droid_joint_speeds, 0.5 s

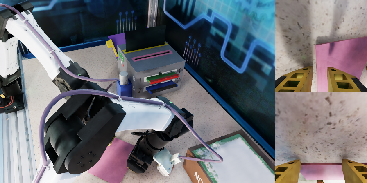R joints 14 124 90 -65 -20 62, 343 -158 14, -23 29 -93, -75 -66 -2, 55. L joints -55 116 76 -27 -2 -96, 268 -66 16, 25 -30 -92, 61 -69 39, 18. Camera 160 -514 658, 32 67 -67, 91 -41 3

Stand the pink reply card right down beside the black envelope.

[0.00, 0.00, 0.00, 0.00, 0.00, 0.00, 0.42, 0.00, 0.06, 0.09, -0.03, 0.00, 0.00, 0.81]
